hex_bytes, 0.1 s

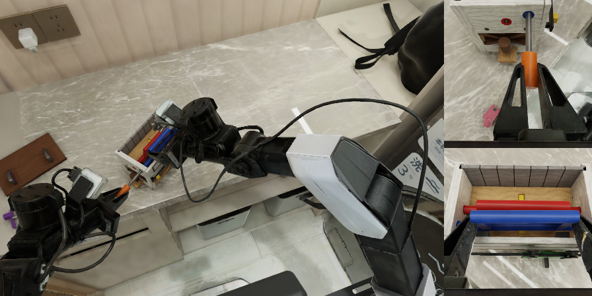R -130 552 357, -73 51 45, 52 0 85, 87. L -216 579 237, 41 55 73, 86 5 -52, 14. Camera 675, 0 85 52, 100 0 0

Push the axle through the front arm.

8008008008008008008B08127FD81E800800800FFF
